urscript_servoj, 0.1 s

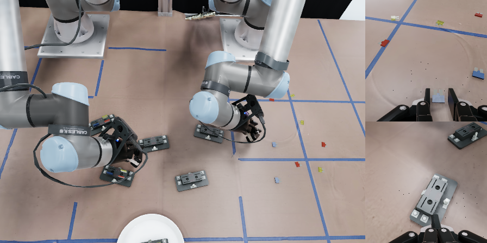R joints 94 -55 92 -103 -60 -133, 529 -69 34, -41 48 -78, 76 65 0, 0. L joints -102 -118 -114 -62 130 234, 445 318 23, -18 70 -69, 97 25 0, 26. Camera 871 14 798, -50 6 -86, 2 100 6
servoj([1.6408, -0.9544, 1.6122, -1.8020, -1.0493, -2.3286]) # right
rq_move(255) # right
servoj([-1.7822, -2.0567, -1.9867, -1.0904, 2.2718, 4.0827]) # left
rq_move(180) # left

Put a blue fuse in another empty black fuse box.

servoj([1.6408, -0.9474, 1.6192, -1.8162, -1.0492, -2.3287]) # right
rq_move(254) # right
servoj([-1.7822, -2.0652, -1.9868, -1.0841, 2.2720, 4.0838]) # left
rq_move(179) # left
